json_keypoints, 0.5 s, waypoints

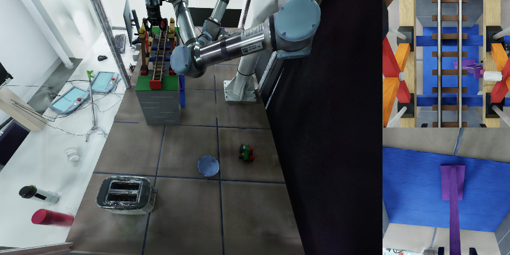R 513 -1 209, 63 13 -77, -21 98 0, 32. L 638 72 498, 0 0 -100, -100 -7 0, 62. Camera 384 1118 1019, 2 -57 -82, -100 -5 1
{"right": {"points": [437.9, -16.8, 300.6, 518.5, -26.2, 208.5, 507.8, 24.7, 208.6]}, "left": {"points": [638.3, 71.6, 618.3, 597.5, 68.7, 498.3, 678.9, 74.6, 498.3]}}

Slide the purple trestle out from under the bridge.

{"right": {"points": [448.6, -16.0, 289.6, 529.4, -25.6, 197.6, 518.6, 25.7, 197.7]}, "left": {"points": [638.4, 71.9, 618.4, 597.4, 68.8, 498.5, 679.3, 74.7, 498.4]}}
